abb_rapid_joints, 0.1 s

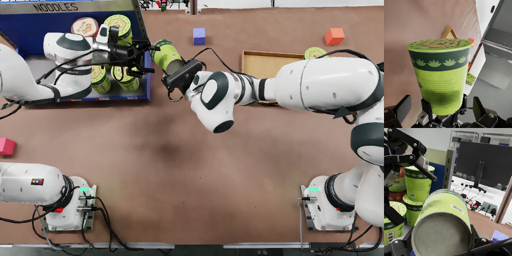R joints 58 19 1 -113 -128 143 132, 449 96 267, 83 49 -27, 54 -83 17, 78. L joints -3 -7 -22 -140 -95 130 16, 451 149 292, 15 -89 -42, 41 -33 85, 90. Camera -91 13 1034, 35 1 -94, 0 -100 -1
T_ROB_R: MoveAbsJ [58.1,19.4,1.5,-112.9,-128.1,142.8,132.5], vmax, fine, tool0;
T_ROB_R: g_MoveTo 78.3;
T_ROB_L: MoveAbsJ [-3.5,-6.8,-22.4,-140.3,-95.1,129.7,15.8], vmax, fine, tool0;
T_ROB_L: g_MoveTo 89.5;

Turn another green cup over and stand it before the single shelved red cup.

T_ROB_R: MoveAbsJ [57.4,19.0,2.0,-113.2,-128.3,143.2,132.3], vmax, fine, tool0;
T_ROB_R: g_MoveTo 37.8;
T_ROB_L: MoveAbsJ [-3.4,-6.5,-22.5,-140.1,-95.2,129.7,16.1], vmax, fine, tool0;
T_ROB_L: g_MoveTo 89.8;
